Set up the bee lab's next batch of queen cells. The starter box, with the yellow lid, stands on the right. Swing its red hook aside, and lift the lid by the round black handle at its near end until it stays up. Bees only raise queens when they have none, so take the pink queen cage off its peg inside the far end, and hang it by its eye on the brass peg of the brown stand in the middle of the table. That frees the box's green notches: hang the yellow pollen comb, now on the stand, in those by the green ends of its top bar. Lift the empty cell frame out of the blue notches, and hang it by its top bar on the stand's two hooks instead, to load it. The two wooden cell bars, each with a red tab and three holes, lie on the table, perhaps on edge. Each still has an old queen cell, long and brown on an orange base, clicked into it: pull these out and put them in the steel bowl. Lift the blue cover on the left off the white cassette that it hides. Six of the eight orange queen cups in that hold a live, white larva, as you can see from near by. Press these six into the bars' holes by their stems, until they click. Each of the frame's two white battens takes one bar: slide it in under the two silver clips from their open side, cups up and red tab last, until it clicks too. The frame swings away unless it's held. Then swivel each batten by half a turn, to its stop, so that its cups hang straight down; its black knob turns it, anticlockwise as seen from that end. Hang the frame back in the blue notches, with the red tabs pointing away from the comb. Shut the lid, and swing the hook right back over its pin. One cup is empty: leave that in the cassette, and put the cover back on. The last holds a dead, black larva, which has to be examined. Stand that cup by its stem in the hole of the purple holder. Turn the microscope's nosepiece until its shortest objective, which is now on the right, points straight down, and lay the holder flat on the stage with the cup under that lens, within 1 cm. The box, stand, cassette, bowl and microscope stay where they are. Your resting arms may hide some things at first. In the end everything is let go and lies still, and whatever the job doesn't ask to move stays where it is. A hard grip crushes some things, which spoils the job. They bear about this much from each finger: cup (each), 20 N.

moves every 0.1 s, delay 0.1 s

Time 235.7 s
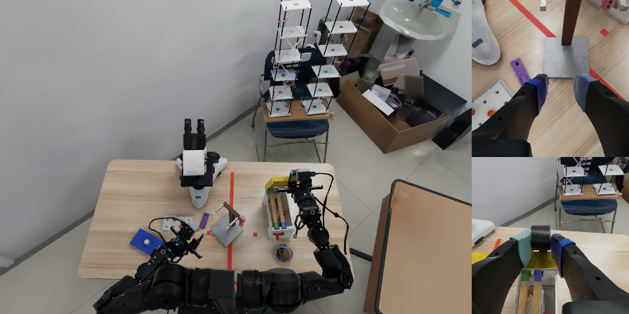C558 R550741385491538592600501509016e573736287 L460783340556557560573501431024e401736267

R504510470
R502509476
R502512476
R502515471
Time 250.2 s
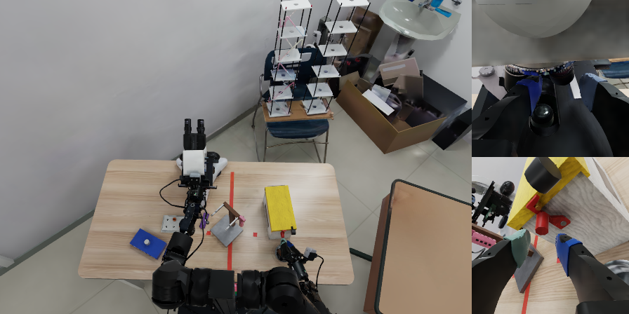C558 R544797337471518594568573507025e560745252 L454776409506510599600500494035e439760306

L480497501501495500500
L482497501501495501500
L484497499501495501500
L486498497500495500500
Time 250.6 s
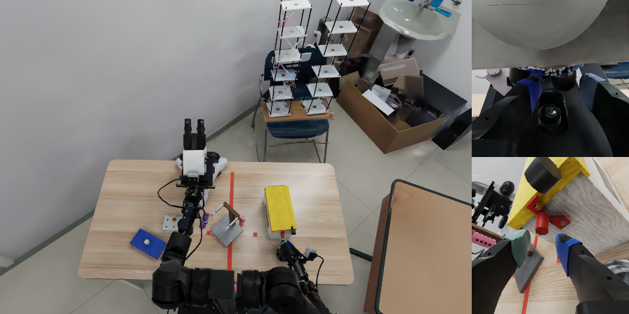C558 R544797337471518594568573507025e560745252 L452776409505510599600501495035e438760306

L488498496500497500500
L492497496
L493497497
L493499499
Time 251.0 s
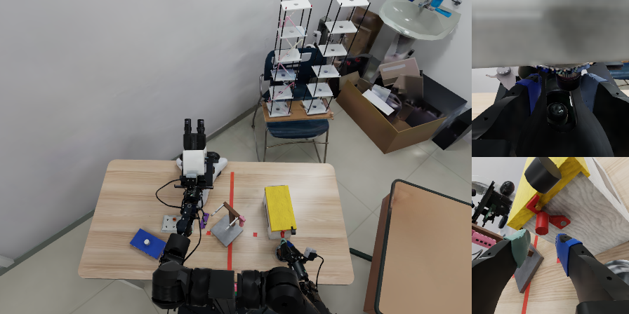C558 R544797337471518594568573507025e560745252 L450775408503509600600501497036e437760305

L493500499
L494500500
L494500500
L494500500
L494499500
L494499500
L495500500
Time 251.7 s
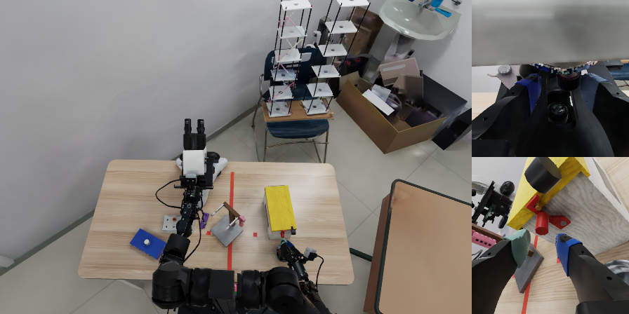C558 R544797337471518594568573507025e560745252 L450775408503509600600501497036e437760304

L496500500
L497500500
L497500500
L497500500
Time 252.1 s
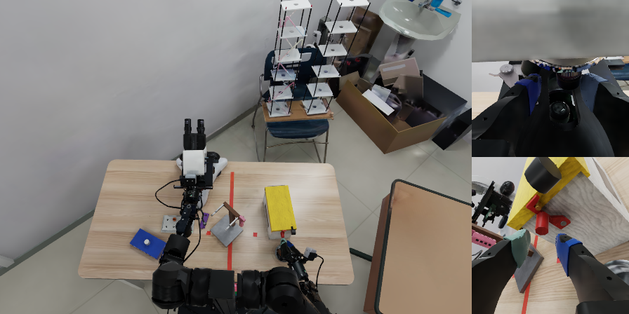C558 R544797337471518594568573507025e560745252 L449775408503509600600501497037e437760304

L498501500
hold
hold
hold
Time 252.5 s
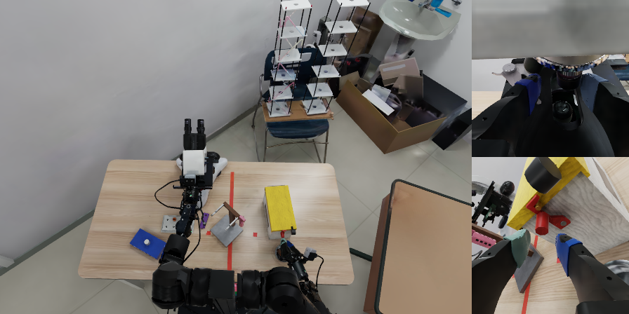C558 R544797337471518594568573507025e560745252 L448776408502509600600501498037e437760304

hold
hold
L505500497
L508499495
L508498485
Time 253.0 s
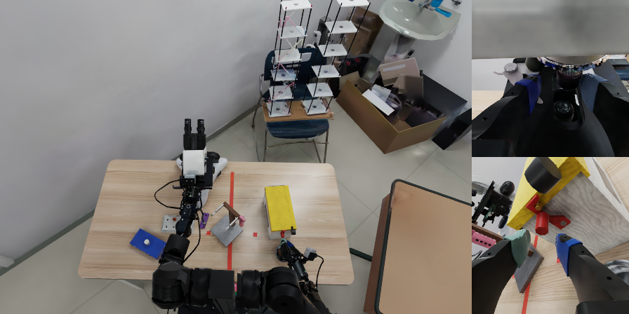C558 R544797337471518594568573507025e560745252 L448775408500510600600501500037e437761303

L508498478
L508501483
L511499485501503500500
L512497484501503500500
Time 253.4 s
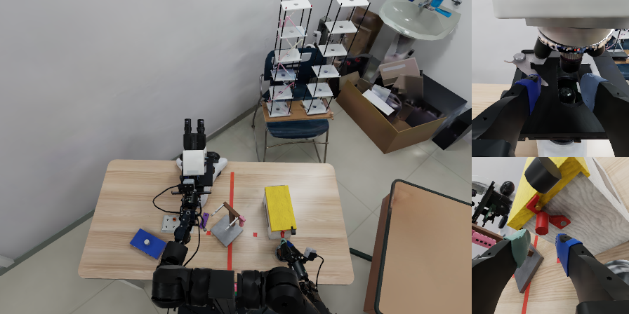C558 R544797337471518594568573507025e560745252 L447775401498509600600501502037e435762297

L512498484500504500500
L511499487499504500500
L510498490500504500500
L511498491500504499500
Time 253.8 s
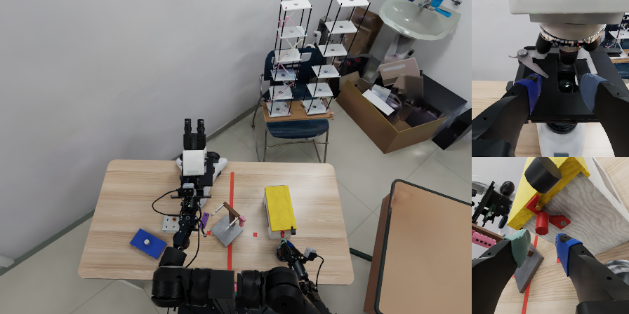C558 R544797337471518594568573507025e560745252 L447774396498509600600501502037e433763293

L510499491500503499500
L510499491500503499500
L510500491500504500500
L511500494500504500500
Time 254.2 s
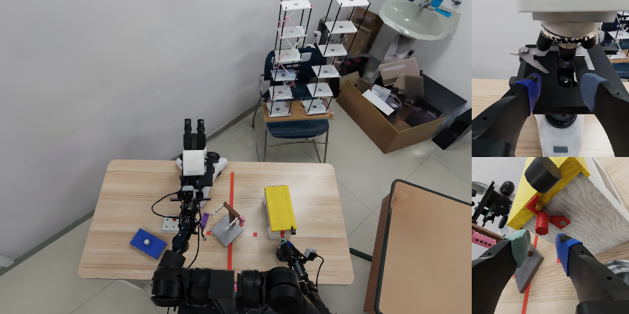C558 R544797337471518594568573507025e560745252 L447773393498509600600501502037e432764290

L511500497500503500500
L511500499500503500500
L511501499500504499500
L511500499500504499500
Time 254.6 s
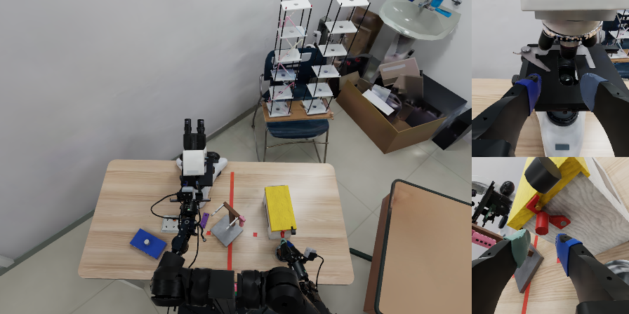C558 R544797337471518594568573507025e560745252 L447773393498509600600502502037e432764289

L511500499500504499500
L508500499
L506501499
L504501499
